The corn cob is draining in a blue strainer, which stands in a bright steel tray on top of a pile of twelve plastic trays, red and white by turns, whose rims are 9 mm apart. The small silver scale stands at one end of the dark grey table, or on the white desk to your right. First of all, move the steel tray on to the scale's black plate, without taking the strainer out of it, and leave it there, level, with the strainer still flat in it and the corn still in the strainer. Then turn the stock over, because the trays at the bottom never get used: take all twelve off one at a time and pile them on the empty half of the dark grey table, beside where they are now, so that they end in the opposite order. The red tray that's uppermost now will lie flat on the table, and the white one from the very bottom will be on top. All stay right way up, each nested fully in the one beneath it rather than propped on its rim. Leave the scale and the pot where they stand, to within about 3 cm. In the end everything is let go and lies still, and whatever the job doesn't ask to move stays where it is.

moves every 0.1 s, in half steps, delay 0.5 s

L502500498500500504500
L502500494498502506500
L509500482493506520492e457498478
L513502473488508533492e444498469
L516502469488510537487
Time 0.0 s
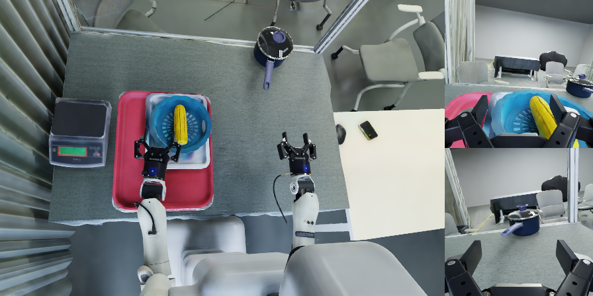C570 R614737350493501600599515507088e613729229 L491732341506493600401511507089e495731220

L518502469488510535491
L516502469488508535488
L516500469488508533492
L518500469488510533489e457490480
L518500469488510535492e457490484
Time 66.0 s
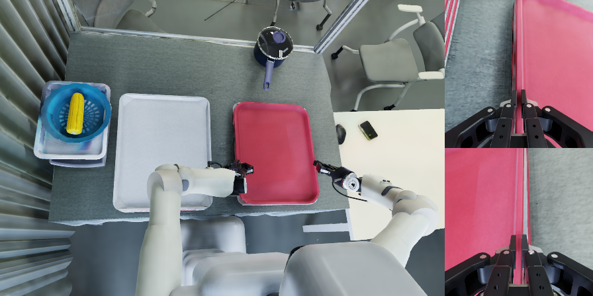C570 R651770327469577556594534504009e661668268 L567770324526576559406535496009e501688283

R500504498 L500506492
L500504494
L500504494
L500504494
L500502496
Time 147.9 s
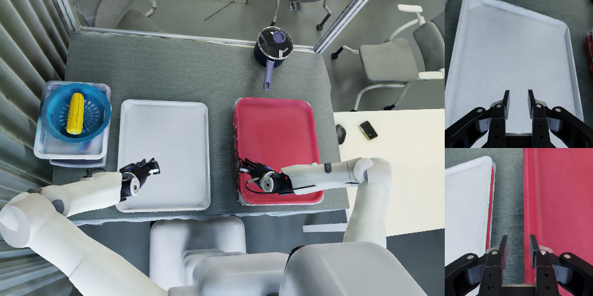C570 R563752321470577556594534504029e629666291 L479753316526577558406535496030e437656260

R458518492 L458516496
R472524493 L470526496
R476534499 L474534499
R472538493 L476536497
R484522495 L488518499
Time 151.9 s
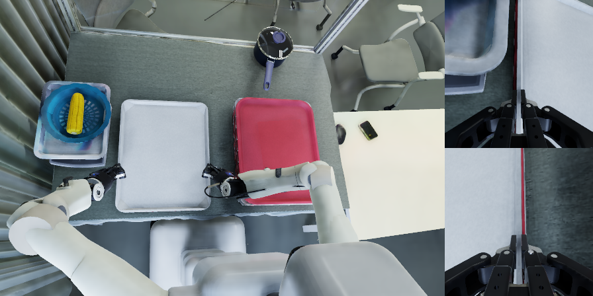C570 R538770318470578556594533504008e604684291 L454769314525577559406534495008e436667257

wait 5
R498486500 L502488500
R500476500 L502478500
R506454502 L508456500
R514438503 L516438501
R530436508 L532436506
R544444508 L546444506
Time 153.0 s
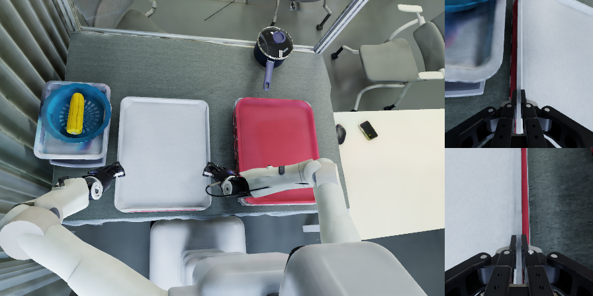C570 R538766319470577556594534504008e606680292 L454766315525577559406534496008e434662255

R558462507 L560460505
R564474507 L566474505
R570488508 L572486506
R574496508 L576494506
R574500506 L576498504
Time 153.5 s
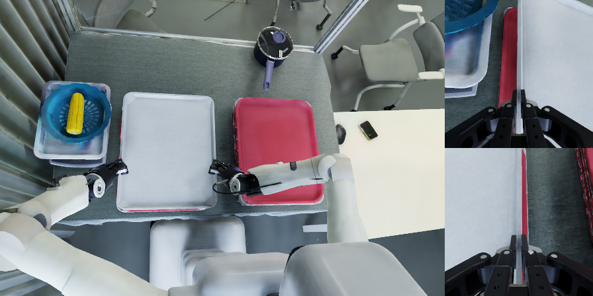C570 R544753319470577556594534504008e614672293 L460753315525577559406534496008e433655253

R572500504 L574500502
R574500504 L576500502
R574500504 L576500504
R574500504 L576500504
R574500504 L576500502
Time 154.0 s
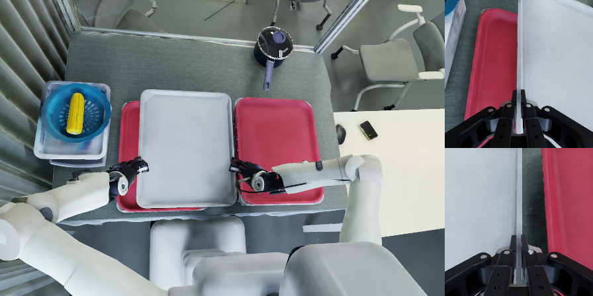C570 R561750321469577556594534504008e629665291 L477750317525577559406534495008e436654258

R572502504 L574500502
R572502504 L574500502
R574500504 L576500502
R574500506 L576500504
R574500506 L574500504
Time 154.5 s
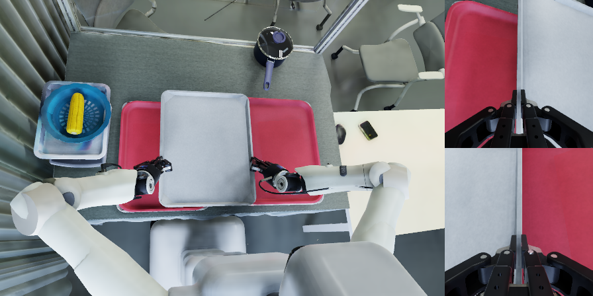C570 R580750322469577556594534504008e642660285 L496750318525577559406534495008e444657268

R574500506 L576498504
R574500506 L574500502
R574500506 L574500502
R574500506 L576500504
R574500506 L574500504
